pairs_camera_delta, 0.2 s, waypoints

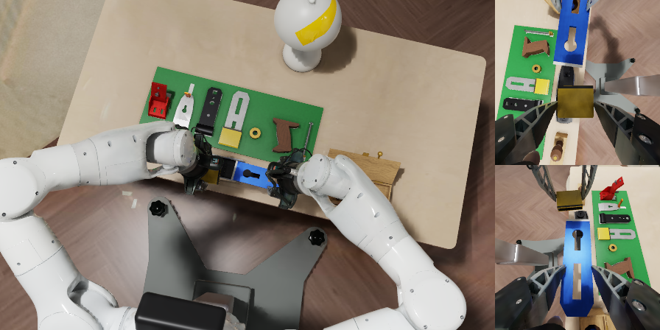R 62 37 1253, -44 4 90, 26 -95 17, 50. L -106 16 1265, 25 23 94, -14 97 -20, 58. Camera 1413, -1 -21 -98

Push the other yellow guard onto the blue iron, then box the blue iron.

R: position x=-13 y=+0 z=+4 rotation rx=-0.2 ry=-2.5 rz=-4.6 grip=-12 | L: position x=+1 y=+0 z=+0 rotation rx=+0.1 ry=+0.0 rz=+0.0 grip=-12
